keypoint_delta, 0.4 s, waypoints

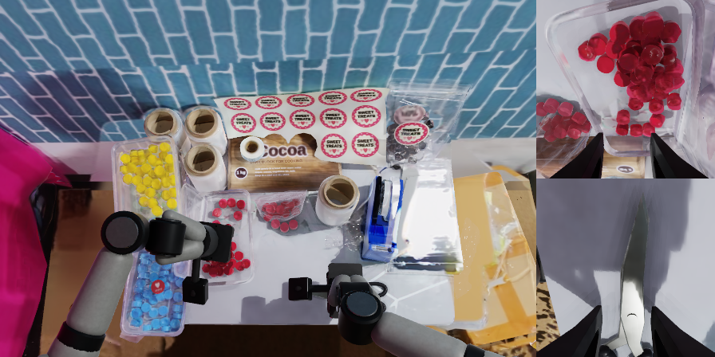R 117 962 101, 0 100 -2, 2 2 100, 34. L -132 866 196, 14 97 20, -98 11 17, 32. Camera 978, -3 93 35, 100 4 0

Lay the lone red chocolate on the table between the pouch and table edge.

R500489501500500483500498524 L509518553517494519507494515
